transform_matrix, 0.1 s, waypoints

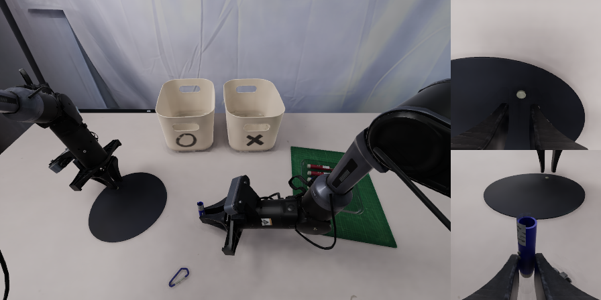R 255 40 51, 21 91 -37, 97 -23 -2, 12. L 366 297 36, -7 -26 -96, 98 -22 -1, 18. Camera -9 1 493, 74 -1 -68, -1 -100 0
right matrix: 0.101 0.973 0.207 0.255 0.356 -0.229 0.906 0.040 0.929 -0.018 -0.370 0.051; gripper: 0.012
left matrix: 0.209 0.975 -0.071 0.366 0.940 -0.221 -0.260 0.297 -0.269 -0.013 -0.963 0.036; gripper: 0.018

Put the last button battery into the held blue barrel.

right matrix: 0.092 0.974 0.205 0.254 0.356 -0.225 0.907 0.040 0.930 -0.011 -0.368 0.051; gripper: 0.000
left matrix: 0.206 0.976 -0.069 0.366 0.945 -0.217 -0.246 0.297 -0.255 -0.015 -0.967 0.034; gripper: 0.019
